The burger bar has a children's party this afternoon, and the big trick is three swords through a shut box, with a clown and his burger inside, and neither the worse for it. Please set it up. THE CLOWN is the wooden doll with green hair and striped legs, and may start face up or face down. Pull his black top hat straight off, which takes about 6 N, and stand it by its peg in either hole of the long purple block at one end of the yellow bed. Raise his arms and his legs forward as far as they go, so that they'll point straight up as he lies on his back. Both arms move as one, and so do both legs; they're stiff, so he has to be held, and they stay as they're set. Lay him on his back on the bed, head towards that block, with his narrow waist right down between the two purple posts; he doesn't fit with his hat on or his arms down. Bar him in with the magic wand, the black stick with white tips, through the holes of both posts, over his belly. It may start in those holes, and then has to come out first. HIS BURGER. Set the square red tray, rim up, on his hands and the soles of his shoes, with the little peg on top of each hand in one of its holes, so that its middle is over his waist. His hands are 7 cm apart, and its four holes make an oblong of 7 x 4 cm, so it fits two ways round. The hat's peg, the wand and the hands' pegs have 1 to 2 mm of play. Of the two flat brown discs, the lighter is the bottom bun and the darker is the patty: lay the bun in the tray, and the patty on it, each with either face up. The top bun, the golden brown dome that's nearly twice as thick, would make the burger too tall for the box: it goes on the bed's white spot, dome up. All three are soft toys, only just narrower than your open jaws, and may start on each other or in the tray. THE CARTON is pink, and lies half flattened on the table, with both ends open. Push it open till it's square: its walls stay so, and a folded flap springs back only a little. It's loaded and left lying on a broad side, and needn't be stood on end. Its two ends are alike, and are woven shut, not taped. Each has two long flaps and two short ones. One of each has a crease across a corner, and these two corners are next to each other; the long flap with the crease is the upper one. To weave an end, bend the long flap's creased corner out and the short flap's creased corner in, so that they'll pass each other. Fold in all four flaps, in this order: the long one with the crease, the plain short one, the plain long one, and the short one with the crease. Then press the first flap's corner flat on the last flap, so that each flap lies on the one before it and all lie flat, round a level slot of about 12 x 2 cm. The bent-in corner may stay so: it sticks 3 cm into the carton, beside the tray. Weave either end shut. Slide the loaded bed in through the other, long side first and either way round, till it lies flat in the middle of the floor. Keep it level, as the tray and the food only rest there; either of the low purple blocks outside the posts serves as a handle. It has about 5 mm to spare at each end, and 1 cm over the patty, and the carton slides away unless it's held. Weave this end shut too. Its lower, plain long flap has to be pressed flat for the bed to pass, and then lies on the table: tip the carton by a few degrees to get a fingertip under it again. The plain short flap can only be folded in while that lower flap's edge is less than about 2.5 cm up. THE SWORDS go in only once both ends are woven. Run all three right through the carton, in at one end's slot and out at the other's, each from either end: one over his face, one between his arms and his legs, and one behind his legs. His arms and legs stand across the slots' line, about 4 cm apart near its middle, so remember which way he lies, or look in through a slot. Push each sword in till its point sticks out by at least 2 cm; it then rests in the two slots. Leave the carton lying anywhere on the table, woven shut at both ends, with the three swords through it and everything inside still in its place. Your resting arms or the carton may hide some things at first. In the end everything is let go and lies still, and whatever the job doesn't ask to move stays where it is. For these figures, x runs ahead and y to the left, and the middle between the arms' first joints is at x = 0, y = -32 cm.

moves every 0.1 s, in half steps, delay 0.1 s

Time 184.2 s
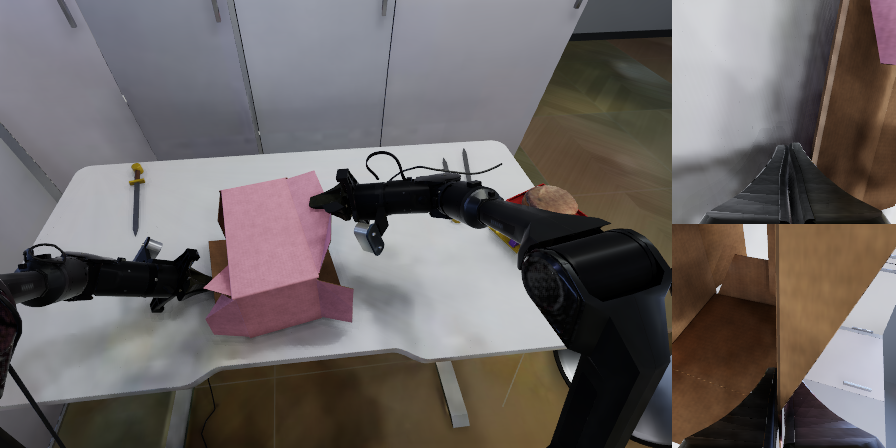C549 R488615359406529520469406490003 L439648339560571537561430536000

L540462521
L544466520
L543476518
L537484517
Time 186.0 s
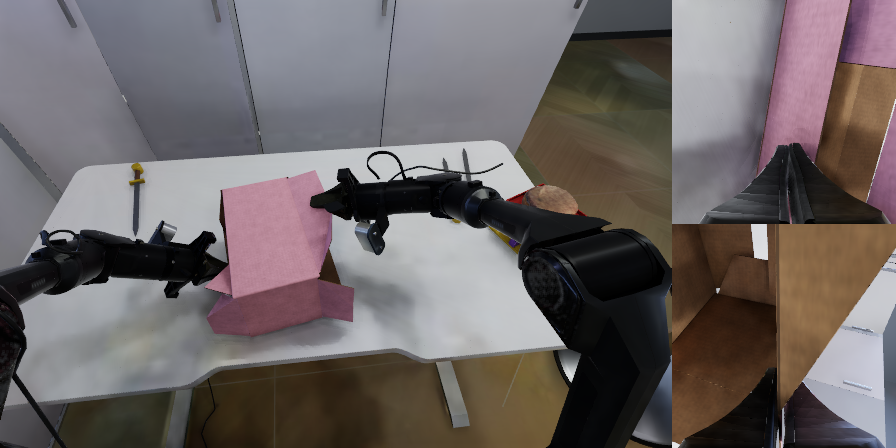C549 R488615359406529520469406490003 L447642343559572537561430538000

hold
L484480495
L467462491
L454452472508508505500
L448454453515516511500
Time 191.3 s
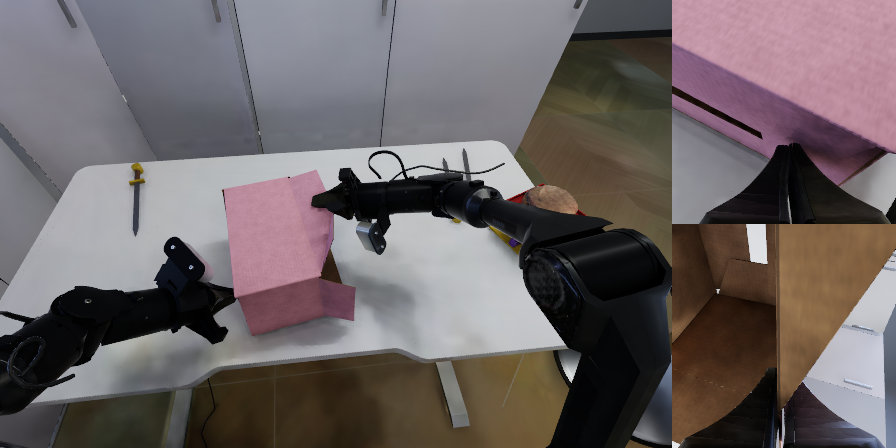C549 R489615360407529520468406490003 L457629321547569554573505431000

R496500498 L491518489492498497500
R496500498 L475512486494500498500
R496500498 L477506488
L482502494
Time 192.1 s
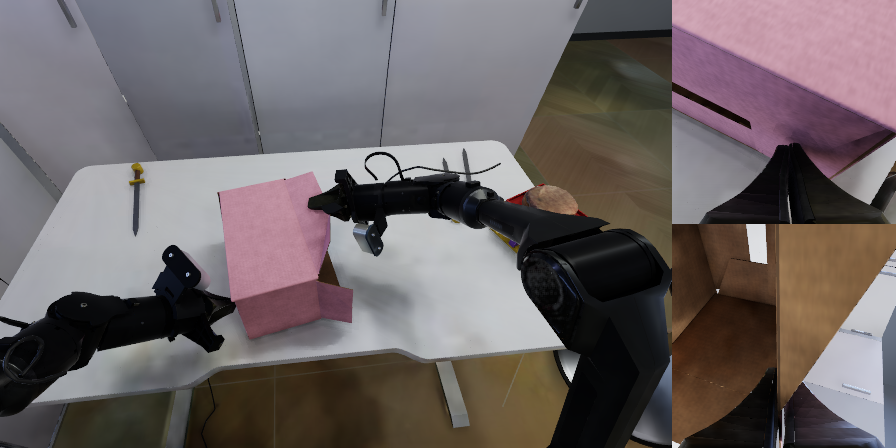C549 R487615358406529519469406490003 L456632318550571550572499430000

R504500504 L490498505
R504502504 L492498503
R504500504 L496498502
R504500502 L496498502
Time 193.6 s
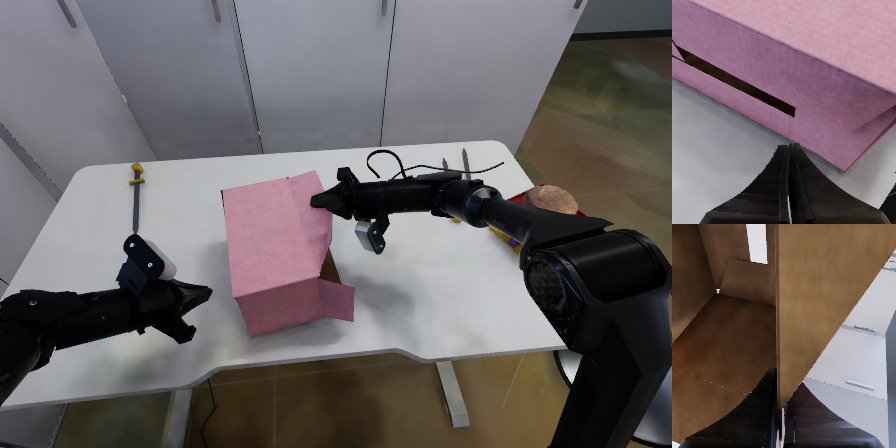C549 R488614359407530520468406491003 L447621320549565558575504434000

R498476498502506502498 L507334513533504485500
R504476498504514504498 L512330505529504486500
R508478499502522504498 L519338518513506491500
R508480497502524504498 L523344534498506496500
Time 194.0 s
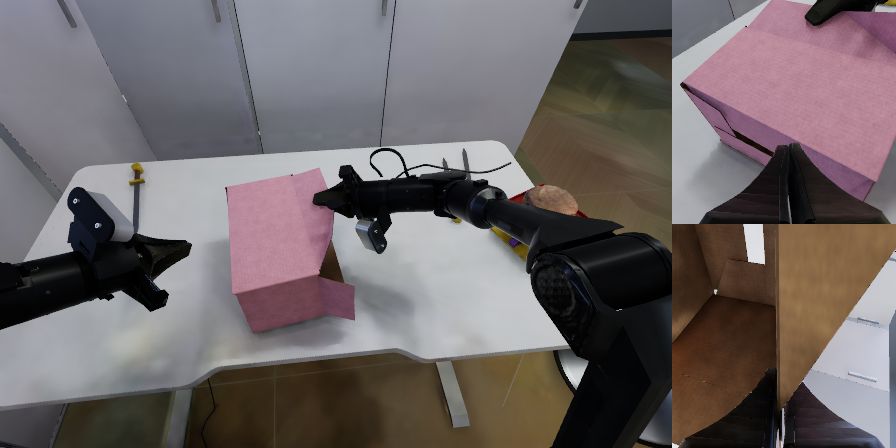C549 R490613360409531527466406493003 L447590324553548570574514435000

R508480499502524504498 L528380575478498504500
R506480497502524504498 L531420607461490509500
R504482496504524504498 L539454634461476509500
R504482496504524504498 L544470642467466507500
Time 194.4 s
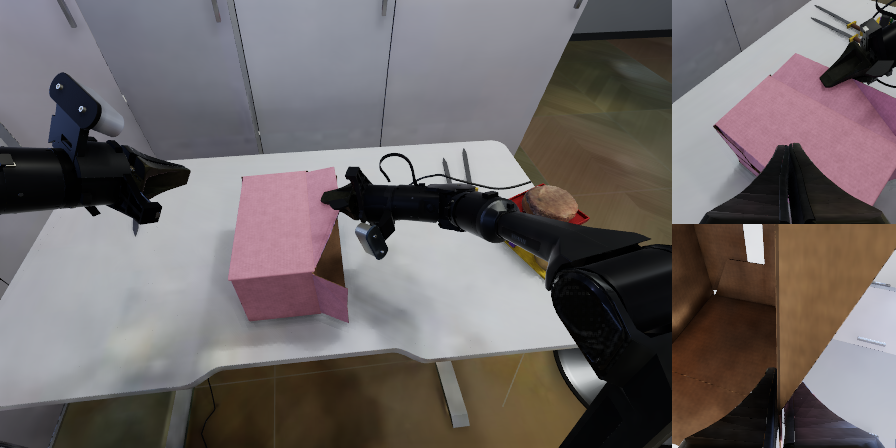C549 R494613361414531539465406498003 L452572336551556565574510434000

R506482499504524504498 L560490640478462502500
R506480499501524506498 L569506638486458499500
R506480499501524506498 L568550626486462499500
R506480499501522506498 L562578620488464499500
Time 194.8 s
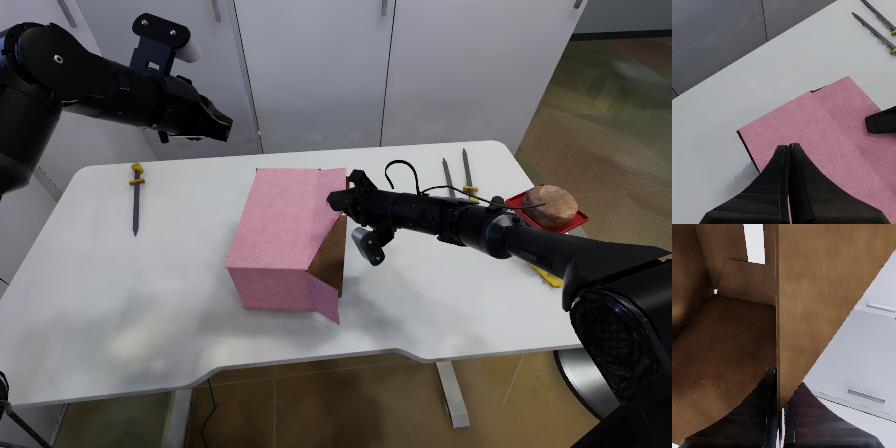C549 R497613361422531554465406504003 L463573362535567566587503450000

R506480499504522504498 L550608599486472501500
R506478497504524504498 L541626582486478503500
R506478497504524504498 L535622561488484503500
R506480497503524506498 L530612549492488503500
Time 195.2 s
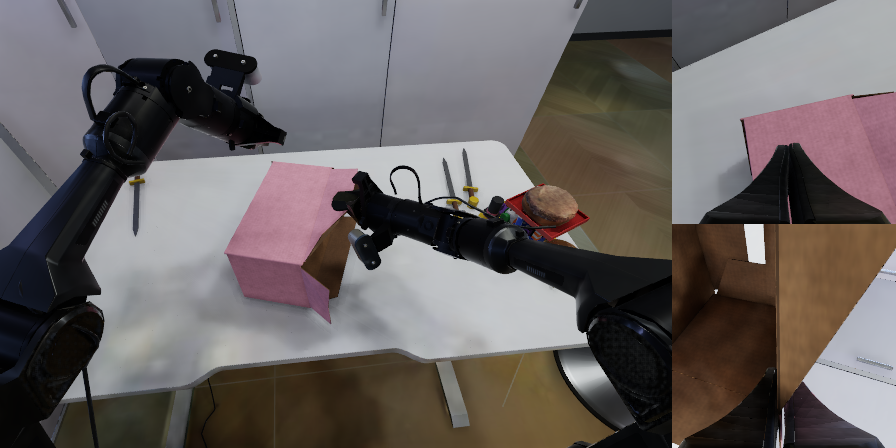C549 R500613361431531565466407509003 L471593375526574562592500462000

R508480499503524506498 L525588534494492503500
R508478499503524506498 L520568524496494504500
R508478499503524506498 L513536515
R506478501503524506498 L509514511
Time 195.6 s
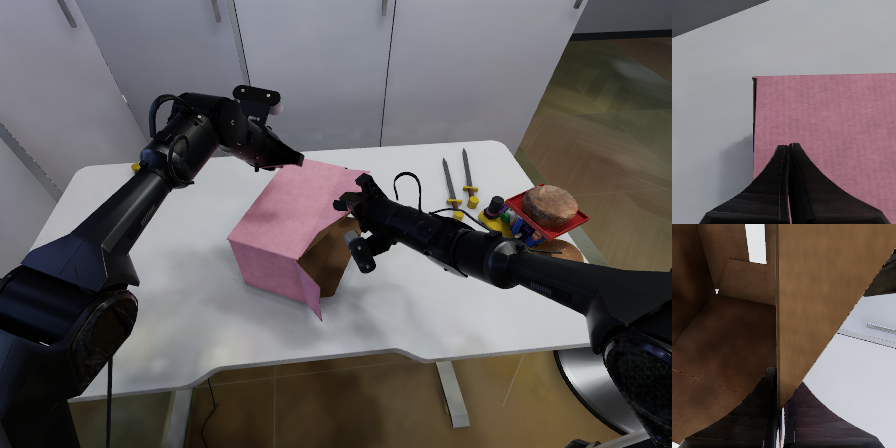C549 R503614362441532574467407514003 L474606379522578559594500465000

R508478501503524506498 L505502508
R508478499506524504498 L505500506
R508476499506524504498 L505498506
R508476501506522504498 L505498506
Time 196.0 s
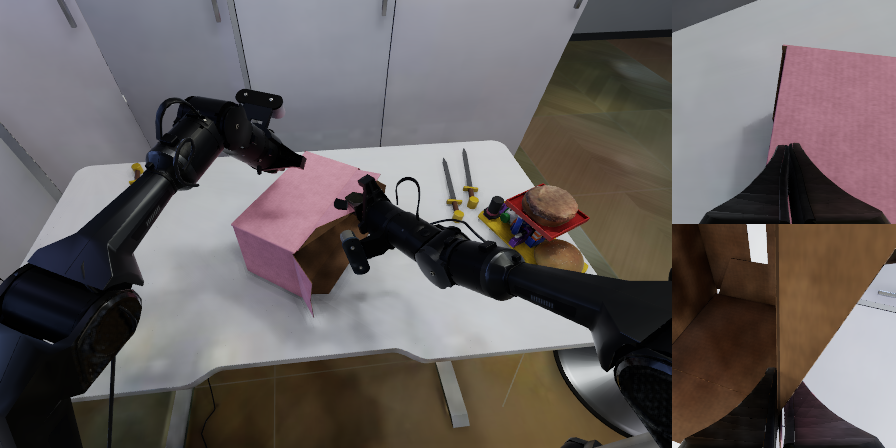C549 R506614362453532582469407518003 L474606379522578559594501465000

R504476500506514504498 L506500504
R498476500506508504498 L504500504
R492484497508502505498
R490492497508500505498
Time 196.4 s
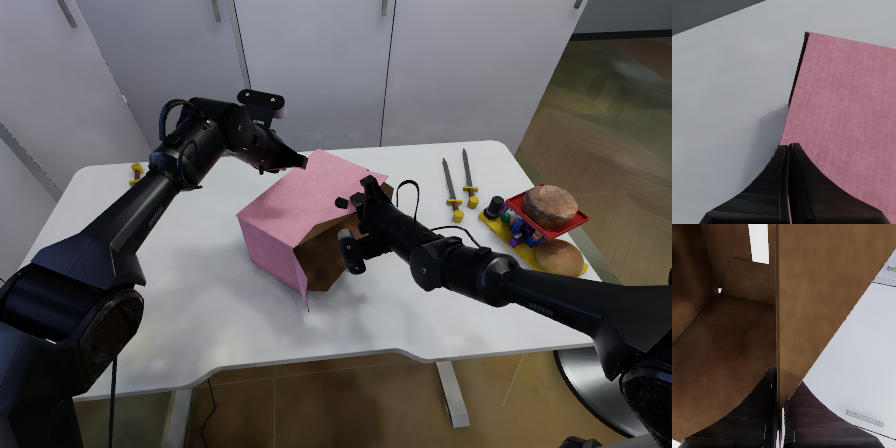C549 R507614362458532585470407521003 L474607379521577560594501465000

R490500499507498507498
R490506501505498506498
R488502501506498504498
R486500499504498504498
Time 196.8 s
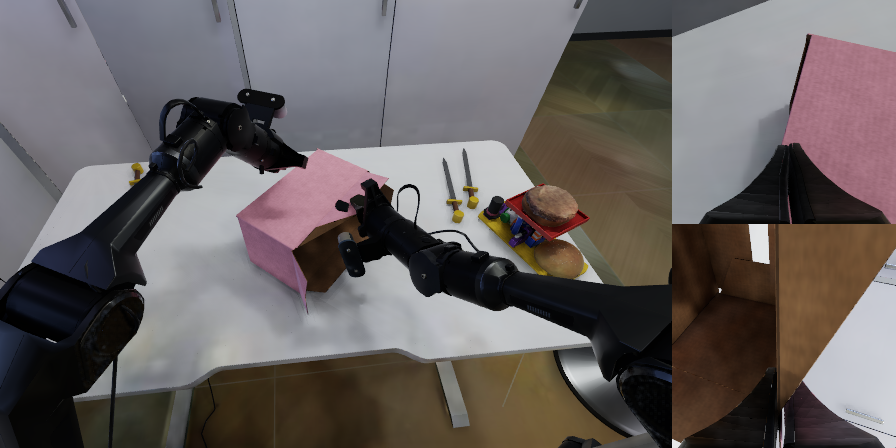C549 R507615362458530586472406519003 L474606380521577560594501465000

R488500499
R488498499
R488498501
R488500501
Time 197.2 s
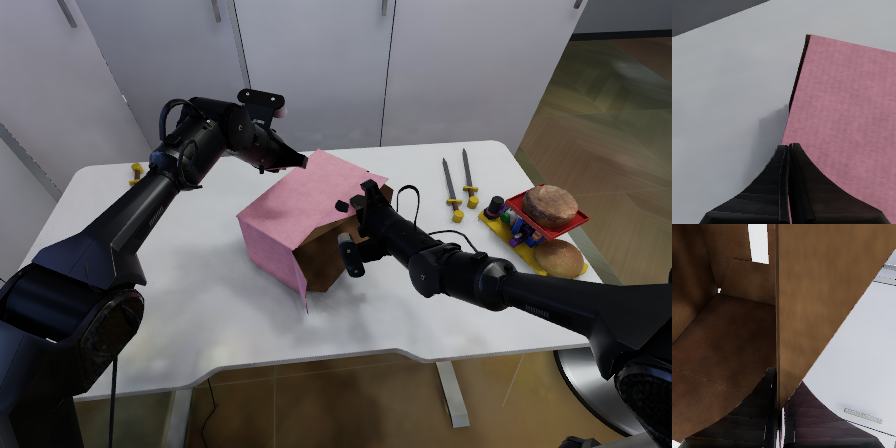C549 R507615362458530586472406519003 L474606380521577560594501465000

R490498499
R492498499
R494498498
R496498500
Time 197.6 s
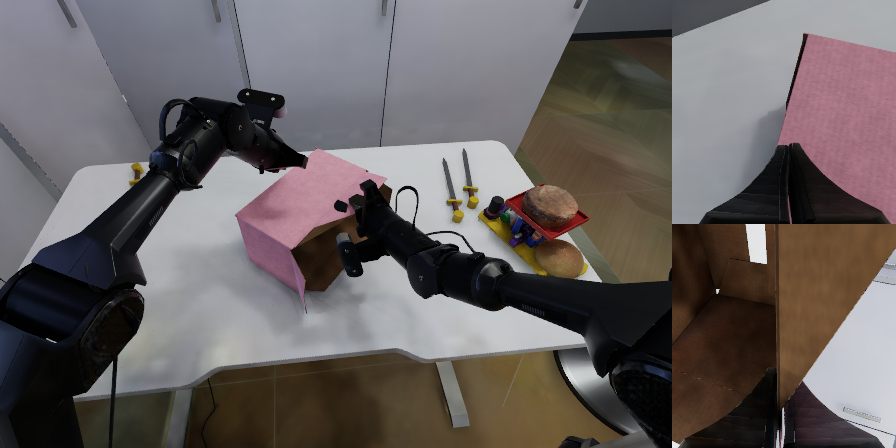C549 R507615362458529586473406518003 L474606380521577560594501465000

R496498498
hold
hold
hold
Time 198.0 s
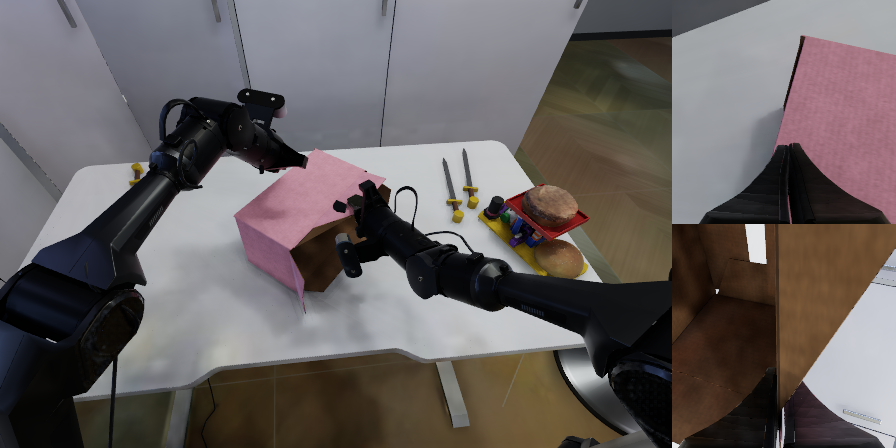C549 R506615362457529586473405518003 L474606380521577560594501465000

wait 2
R500500500500500500523
R500500500500500500523
R502500502500500498516
hold
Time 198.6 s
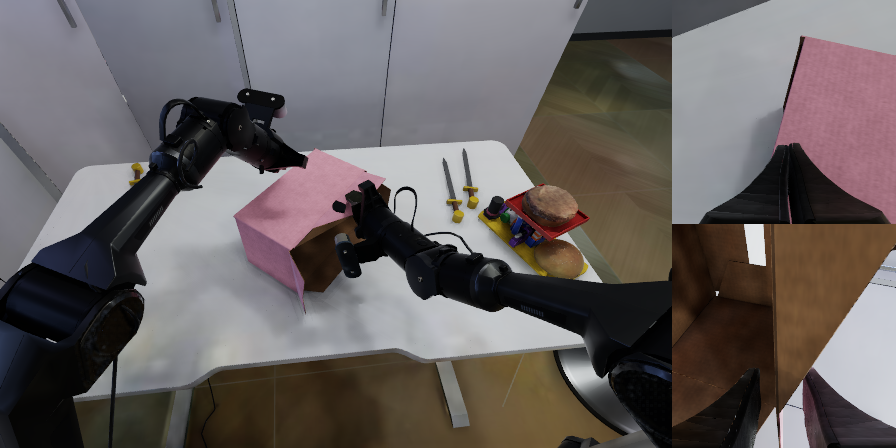C549 R506615361457529586474405519024 L474606380521577560594501465000

hold
hold
hold
hold
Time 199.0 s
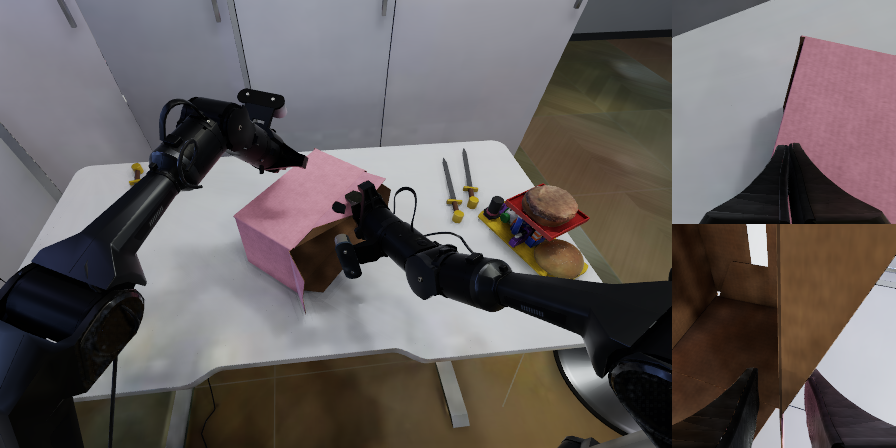C549 R506615361457529585473406519024 L474606380521577560594501465000

hold
hold
hold
R510490481
R517486465
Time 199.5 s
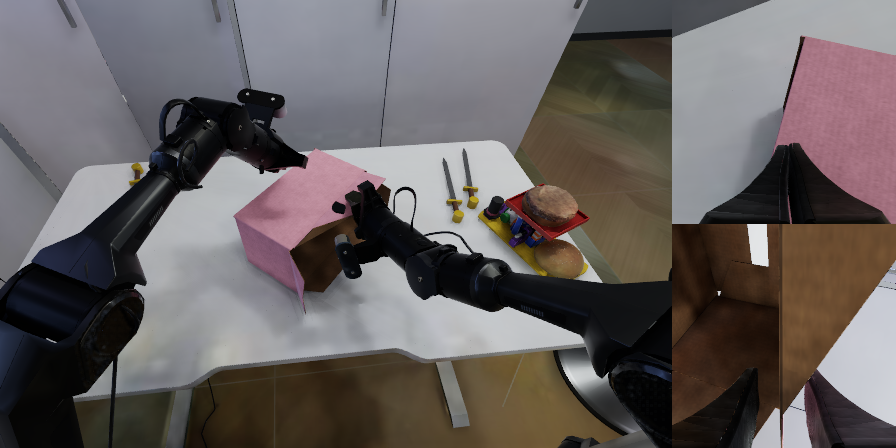C549 R506615361457529585472406518024 L474606380521577560594501465000

R521486460
R523486464500502504500
R521488470498502506500
R520488474497504508500
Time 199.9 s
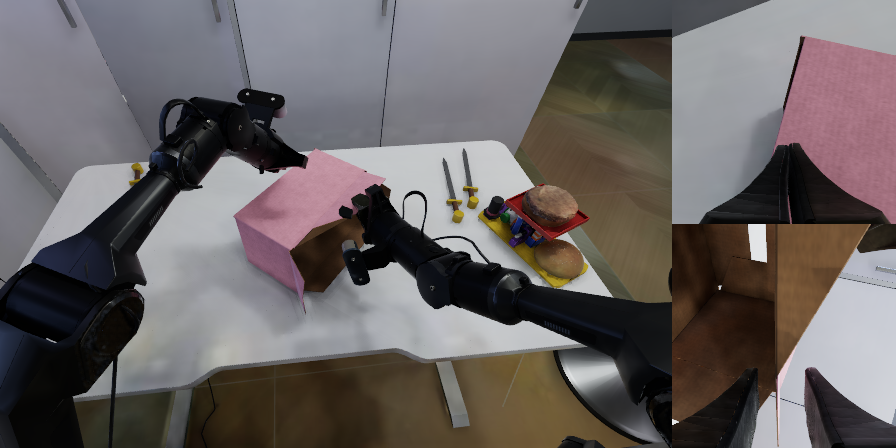C549 R509612356457528586472406517024 L474606380521577560594501465000

R520490476497504508500
R518490479497504508500
R516492481497504508500
R516492481497504508500
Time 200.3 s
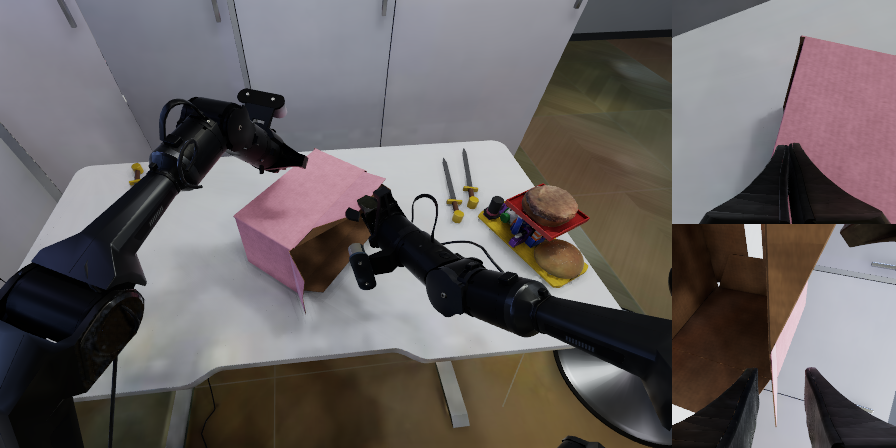C549 R511610354457528586474405518024 L474606380521577560594501465000

R518494481497504508500
R513496485496504506500
R511498489496502506500
R507500493
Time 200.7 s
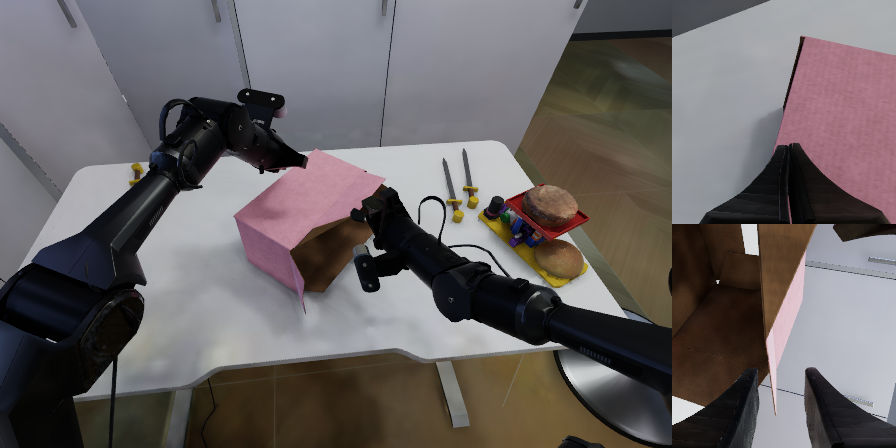C549 R512610352458528586477405519024 L474606380521577560594501465000

R505500492
R504498494
R504500494
R504500494
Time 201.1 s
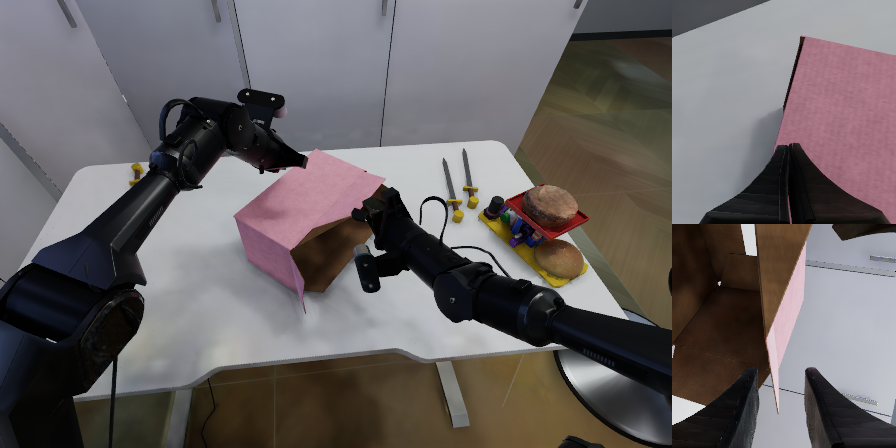C549 R513609351458528586478405520024 L474606380521577560594501465000

R502500496
hold
hold
R534476483496510518475
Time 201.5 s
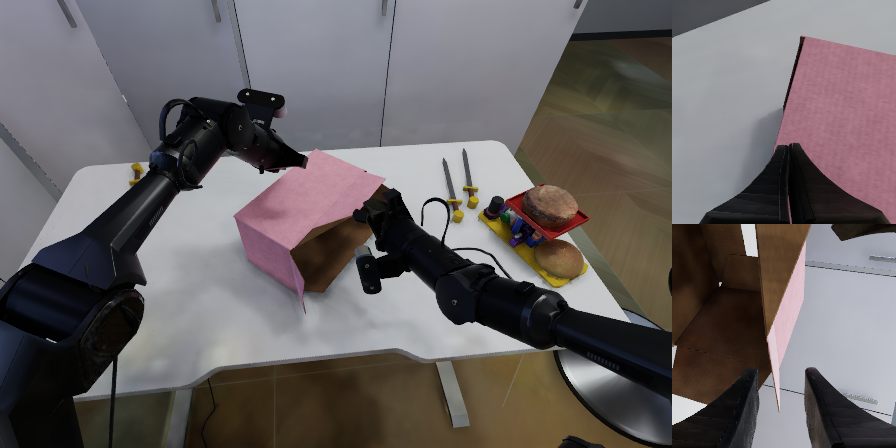C549 R513609351457528586478404520024 L474606380521577560594501465000

R565452467493518538475
R584440453487524553489
R587442449487524559500
R568464454483522559500
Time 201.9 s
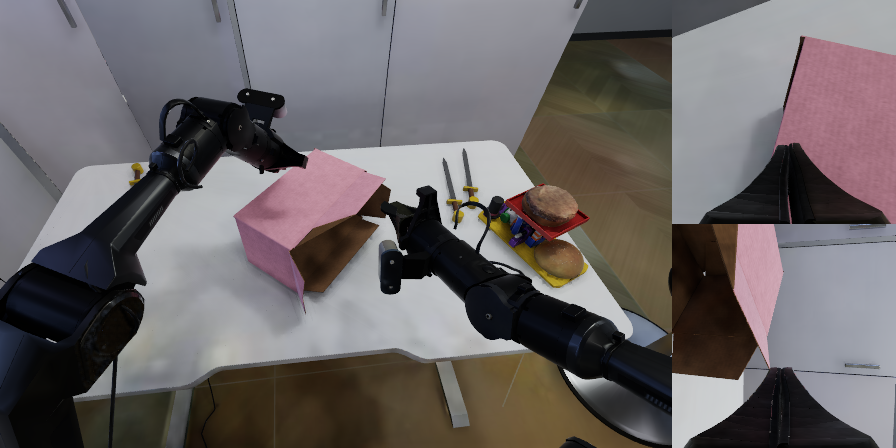C549 R524600344461522590505403525000 L474606380521577560594501465000

R551480462479520560500
R524502480471516558500
R505516492467516559500
R481536506461514557500
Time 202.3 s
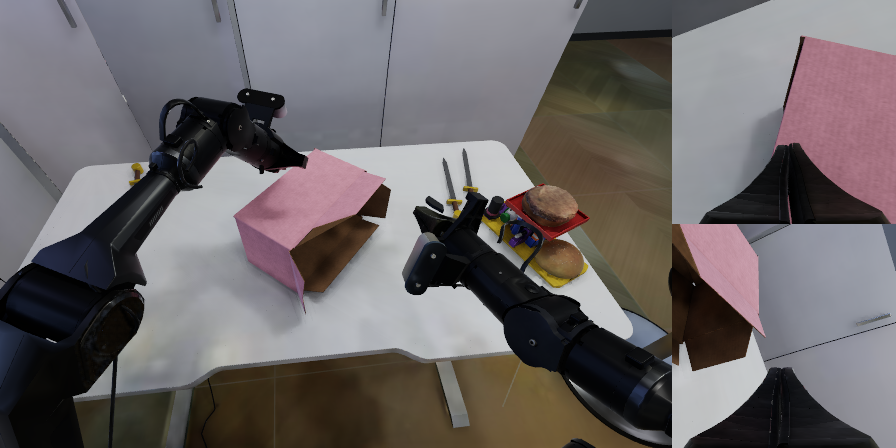C549 R530598339464522591536414535000 L474606380521577560594501465000

R466546517459512557500
R448562524455512552500
R439568529456512550500
R435570529456516548500
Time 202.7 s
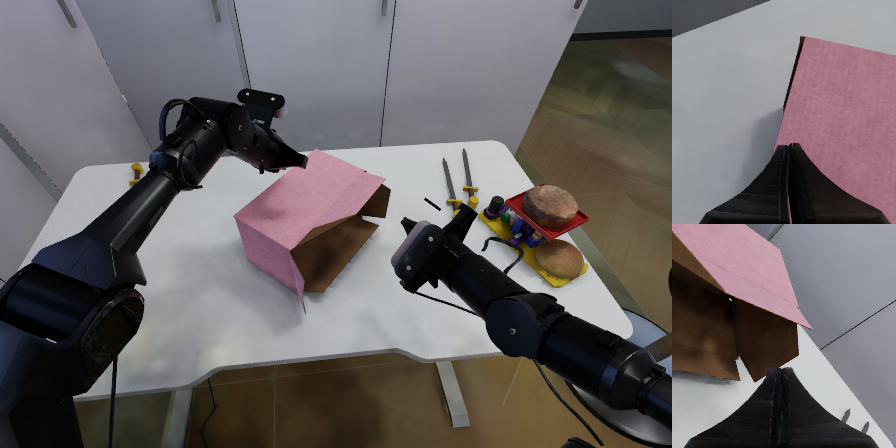C549 R525607341463532587559435549000 L474606380521577560594501465000

R437572529456520550500
R436576525456524546500
R436580521456526544500
R439584515458530541500
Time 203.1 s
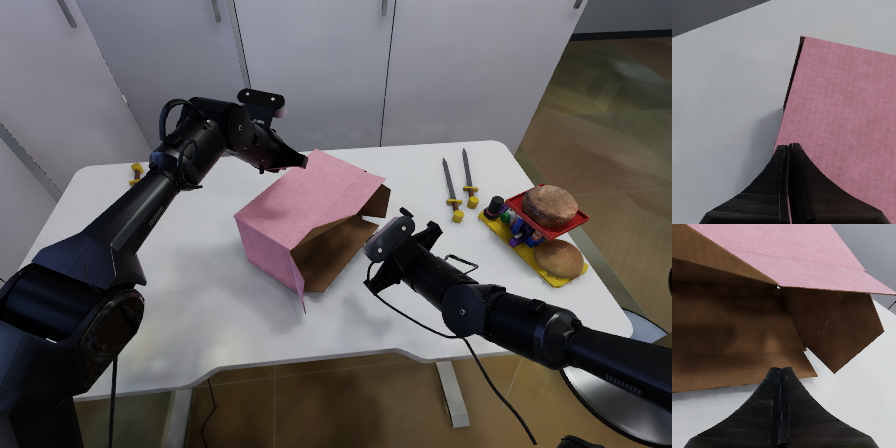C549 R514623344462547580578470555000 L474606380521577560594501465000

R443586509459530539500
R453570506467526531500
R465556507476524524500
R477528508489514513500
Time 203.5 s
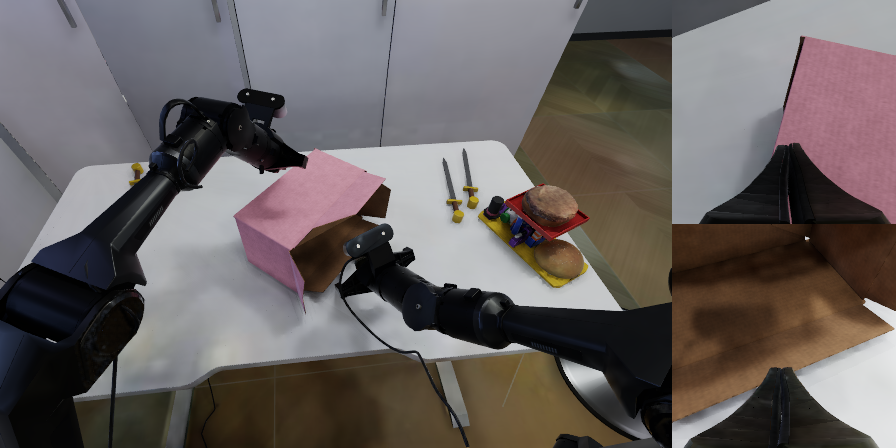C549 R507635344464557574588494547000 L474606380521577560594501465000

R487510509497508508500
R493500509
R493496509
R493496507
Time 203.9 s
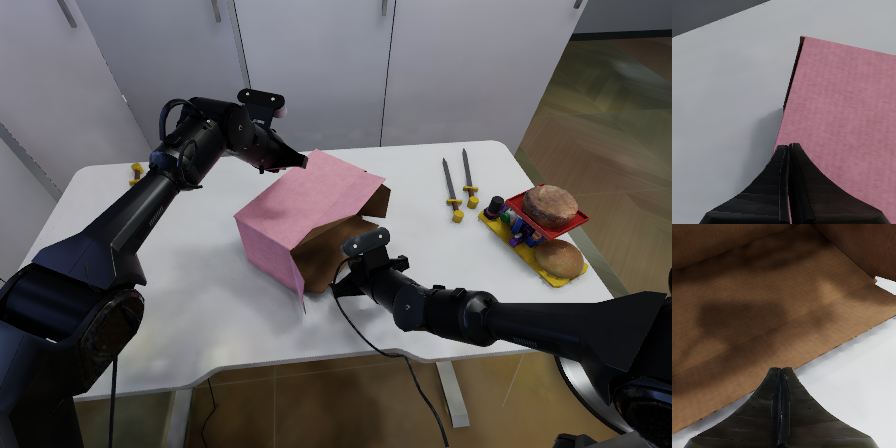C549 R506638344465558573590501543000 L474606380521577560594501465000

R493498507
R493498507
R496498506
R498498502
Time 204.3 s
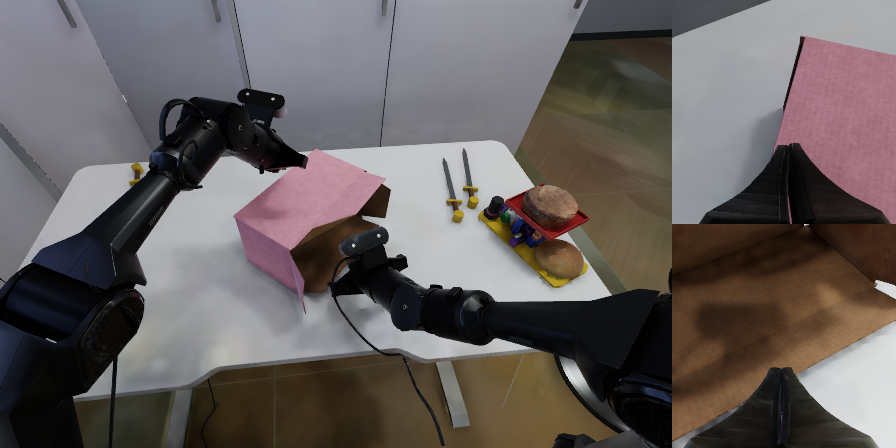C549 R505638345465557574591500542000 L474606380521577560594501465000

hold
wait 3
L500520498
L500538498
L500546498
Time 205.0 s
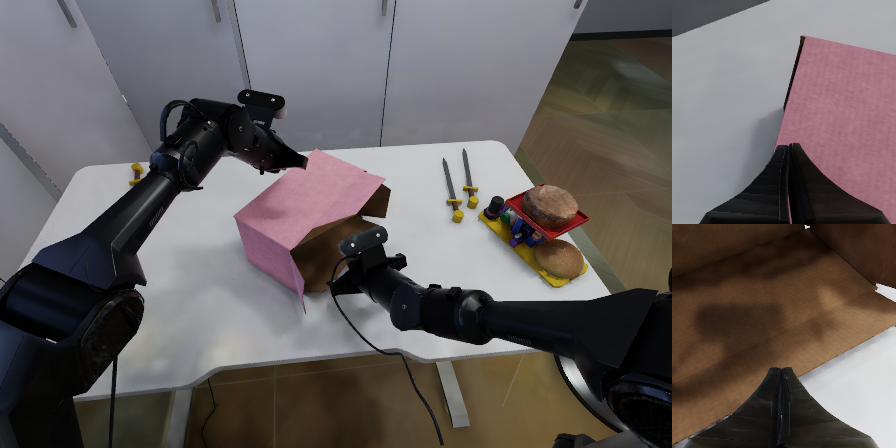C549 R505637345465557574590500543000 L474608380521577560594501466000

L500540498
R483514511 L500524498
R464526521 L500514498
R460534523 L500510496
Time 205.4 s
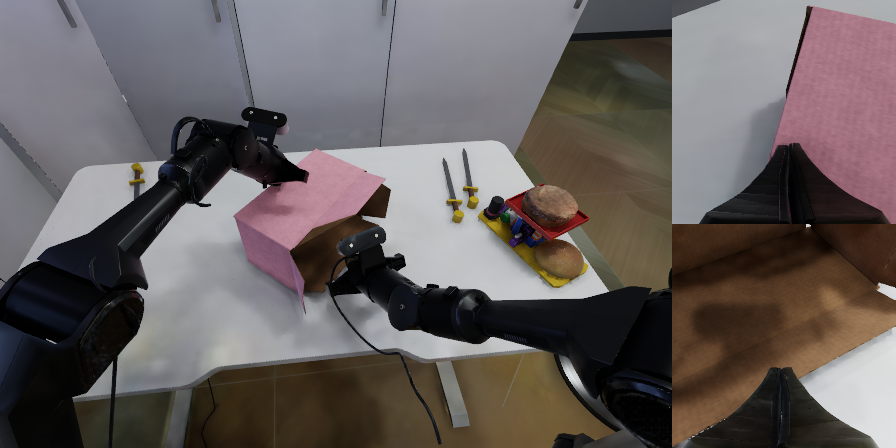C549 R503640346465558574590499543000 L474615380521577560594501466000

R468534519 L500510496
R487532509 L500510496
R500532502 L501508494
R506528499 L501508494
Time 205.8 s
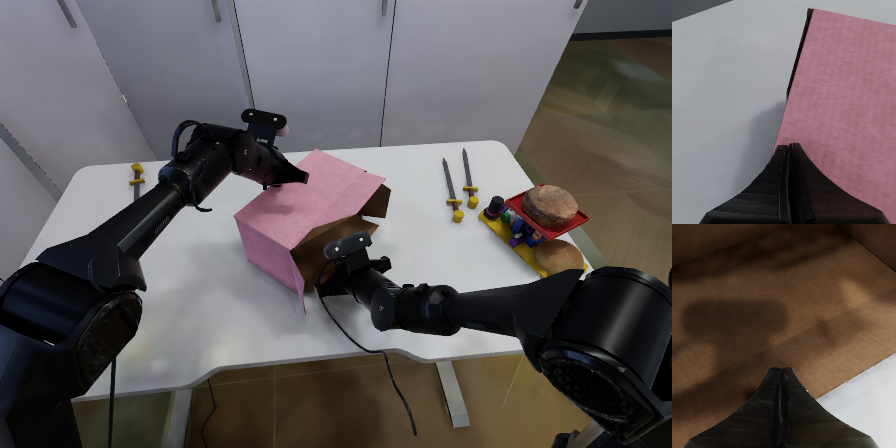C549 R499645348465557574590499543000 L474615380521576561594501466000

R510530495 L501508494
R511530493 L501508492
R511532493 L501508492
R510526495 L501508494
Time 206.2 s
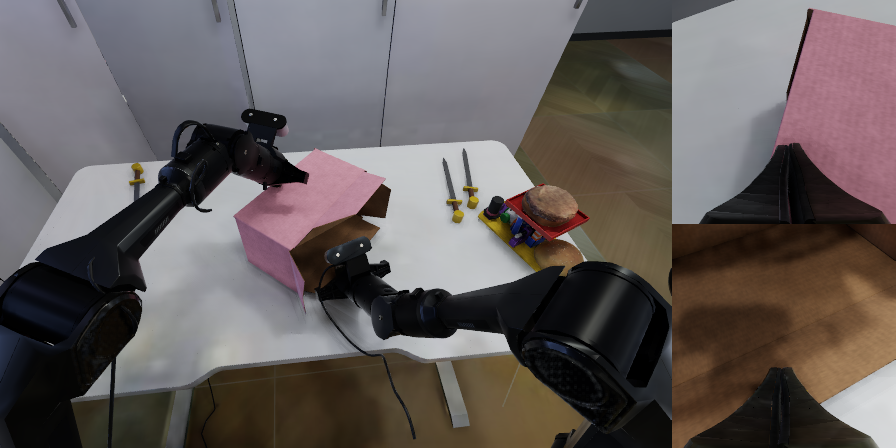C549 R499648348464556575590500543000 L474615380521576561594501466000

R508518495 L501508494
R515502489 L501508494
R521492486 L500508496
R523484486 L500508496
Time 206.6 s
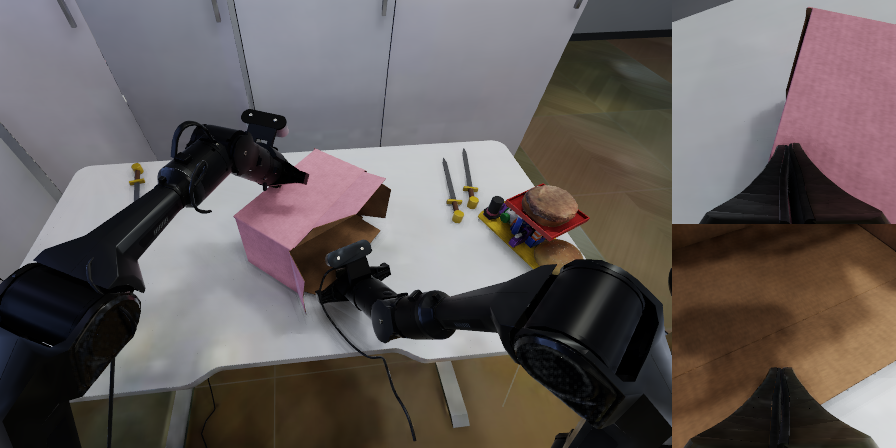C549 R500649347464556575590499543000 L474615380521576561594501466000

R519486488 L500506496
R521490488 L500506498
R525496488 L500506498
R525498486 L500506498
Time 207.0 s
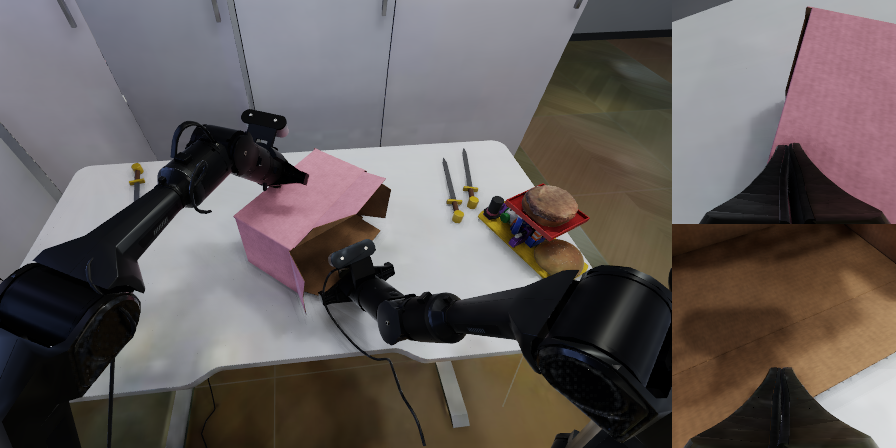C549 R501646346464556575590499544000 L474615380521576561594501466000

R525498486 L500506498
R525496486 L500506498
R523498490 L500506498
R519500492 L500506498
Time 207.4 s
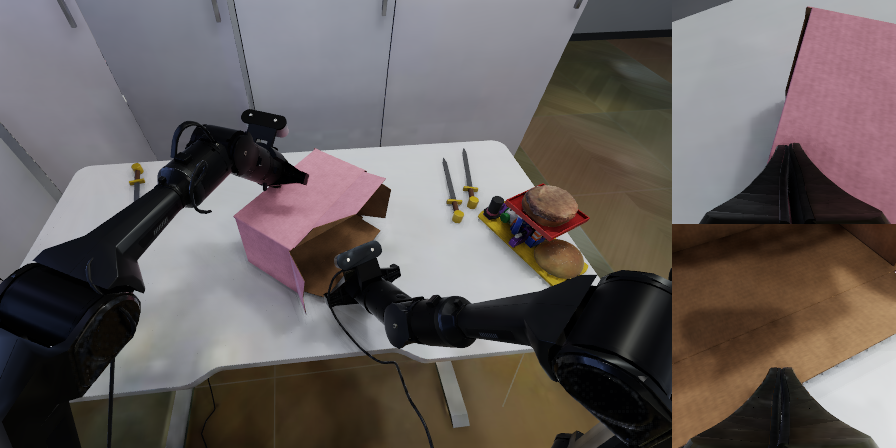C549 R504645344464556575590499544000 L474615380521576561594501466000

R514502495 L500504498
R510502495 L500504498
R510502495 L500504498
R510502495
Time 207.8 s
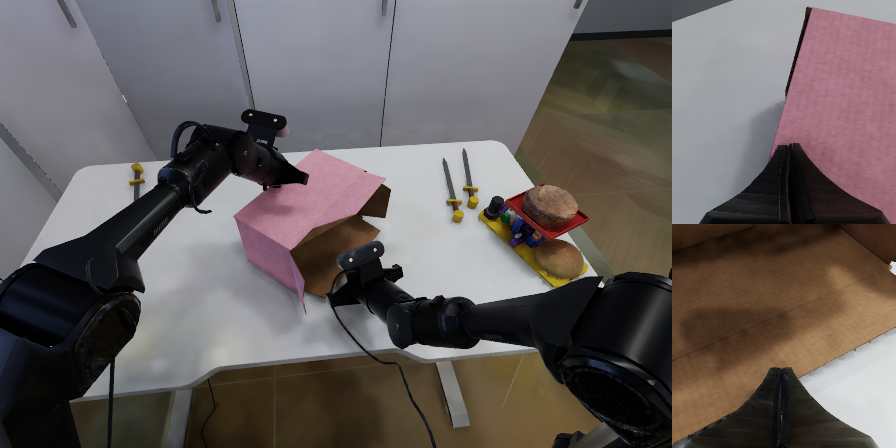C549 R504645344464556575590499544000 L474615380521576561594501466000

R508502497
R506502499
hold
hold
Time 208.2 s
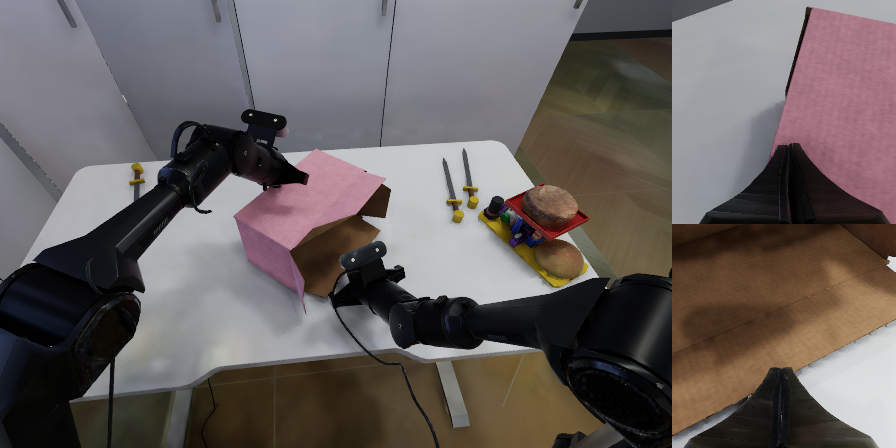C549 R505645344465557574590500543000 L474615380521576561594501466000

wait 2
R515482511504508504526
R530464523509518507526
R555442535517534511517
R577428545523546512500
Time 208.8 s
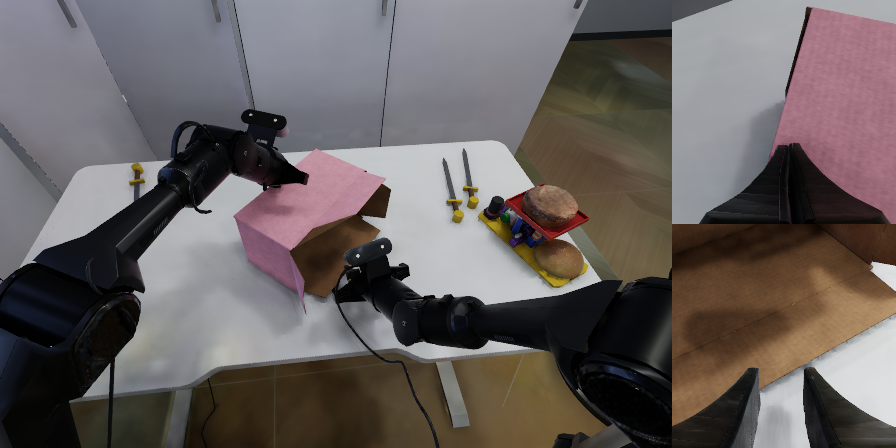C549 R508642345467555577592501538024 L474615380521576561594501466000

R599422542525556512500
R613422536523560510500
R625436521517562507500
R630450511514564503500
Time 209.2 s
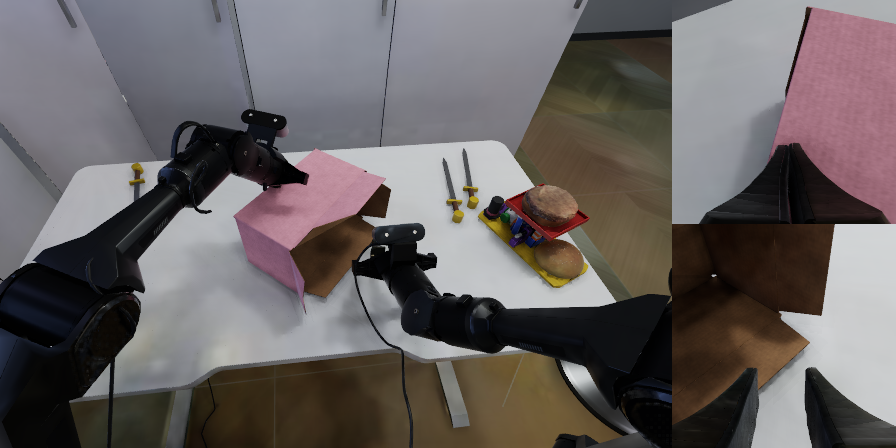C549 R525629352492543590600505506025 L474615380521576561594501466000

R630470509508566501500
R628482509504566500500
R621494514504566500500
R613500522504566498500
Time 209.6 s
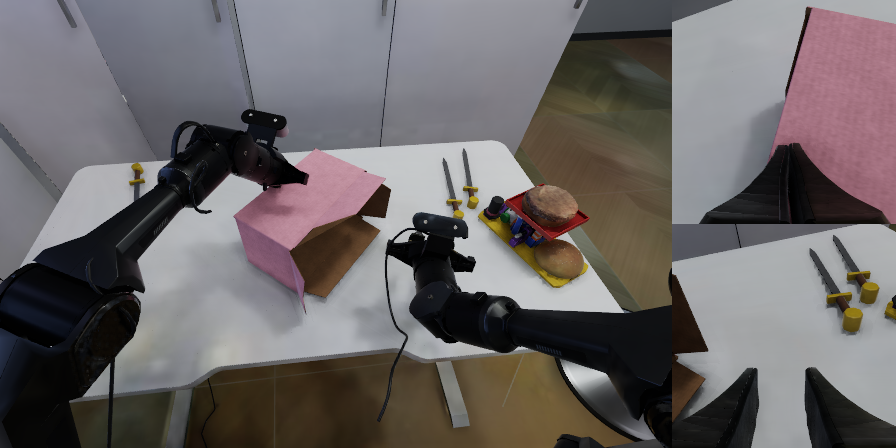C549 R544626352521541589597506475025 L474615380521576561594501466000

R608516527500564496500
R604528531498564496500
R604540527499564494500
R602546523499564492500
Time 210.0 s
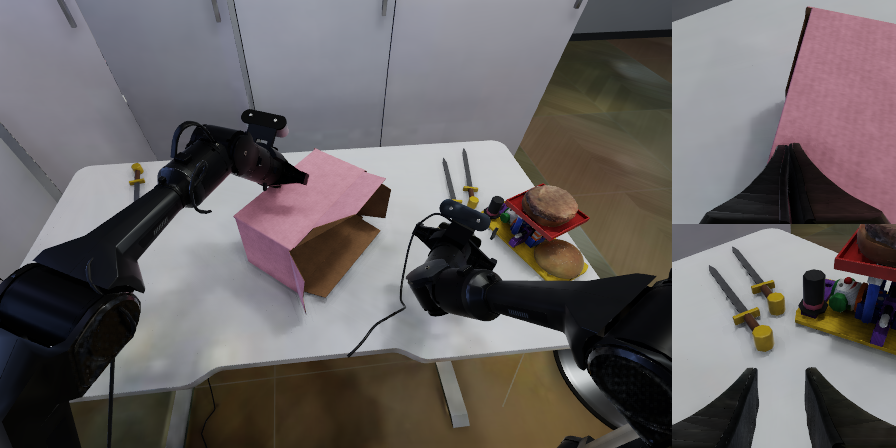C549 R563630357554541573579505439025 L474615380521576561594501466000

R599550512499562492500
R594550506499560492500
R574542500501546492500
R558532497501534492500
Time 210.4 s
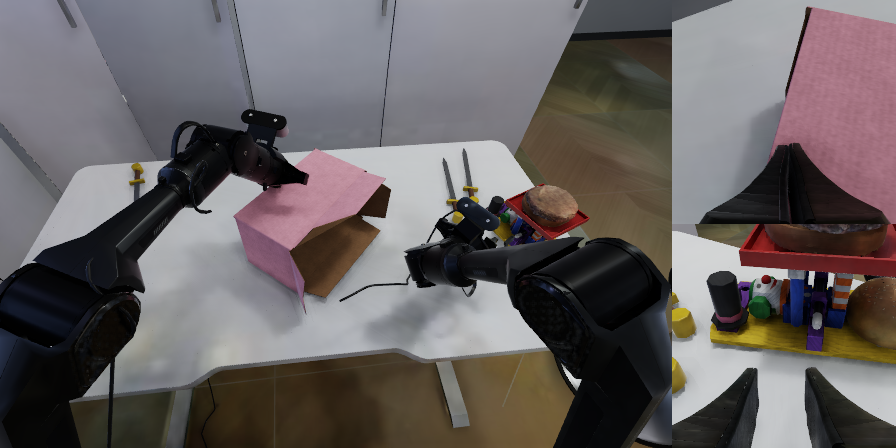C549 R579639358576540551556500417025 L474615380521576561594501466000

R532518497502518494500
R516506501502510494500
R506500502504504496500
R502498504
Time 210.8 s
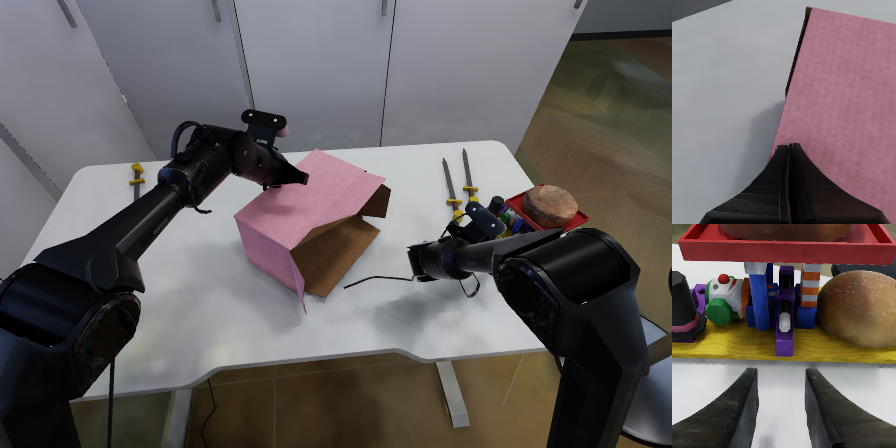C549 R583641358580539545550499413025 L474615380521576561594501466000

hold
hold
hold
hold
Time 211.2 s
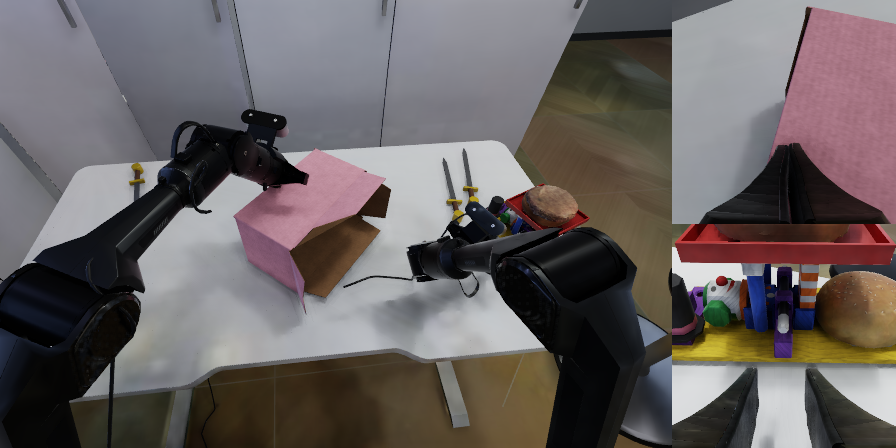C549 R583641358581538545549500413025 L474615380521576561594501466000

hold
hold
hold
R517506509500500500500
R533512517500502500500
